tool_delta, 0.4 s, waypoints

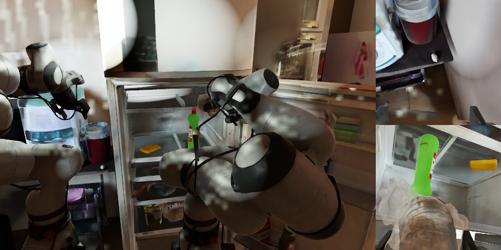R 106 242 1021, -43 45 78, -84 11 -53, 76. L -494 294 1019, 3 87 50, 100 -2 -4, 89. Camera 812, 0 30 95, 100 0 0

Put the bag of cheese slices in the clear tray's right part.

R452444579517492528461
